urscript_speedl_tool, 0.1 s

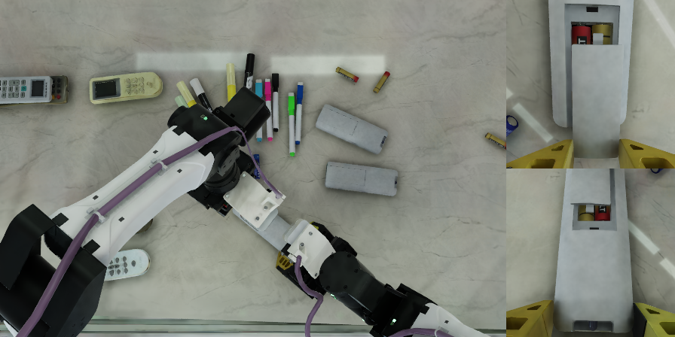R 57 833 35, -58 67 47, 63 0 77, 44. L -45 814 117, 13 97 -19, -61 -7 -79, 25. Camera 847, -1 98 20, 100 1 0

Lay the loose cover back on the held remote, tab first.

speedl(in_tool([0.000, 0.000, 0.000, 0.00, 0.00, 0.00]), a=5) # right
rq_move(162) # right
speedl(in_tool([0.000, 0.000, 0.000, 0.00, 0.00, 0.00]), a=5) # left
rq_move(201) # left
